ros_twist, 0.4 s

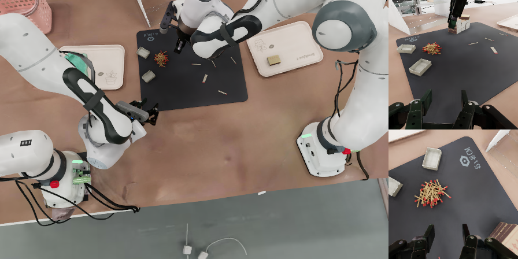R 456 11 80, 13 27 -95, 91 -42 0, 48. L 221 152 50, 73 -46 -50, -53 -85 0, 50. Camera -163 3 1040, 25 -2 -97, -11 -99 -1

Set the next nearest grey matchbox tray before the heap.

right_twist: {linear: {x: 0.053, y: 0.273, z: 0.010}, angular: {x: 0.02, y: 0.00, z: -0.39}}
right_gripper: {position: 0.048}
left_twist: {linear: {x: 0.000, y: 0.000, z: 0.000}, angular: {x: 0.00, y: 0.00, z: 0.00}}
left_gripper: {position: 0.050}
